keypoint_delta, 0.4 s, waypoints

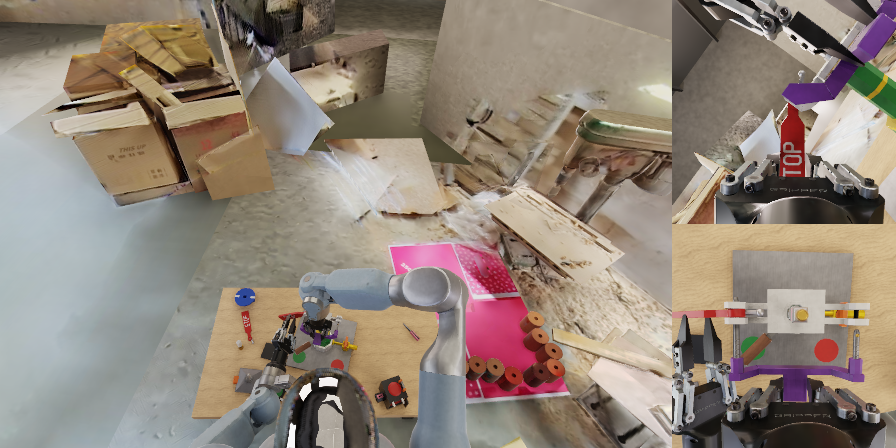R -36 1112 488, -1 100 -4, 98 0 -20, 26. L -135 1135 571, 19 0 98, 55 83 -11, 27. Camera 1676, 2 74 68, 100 -2 0

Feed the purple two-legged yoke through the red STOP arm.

R502500509519500494481500502 L500501500498496499503503499
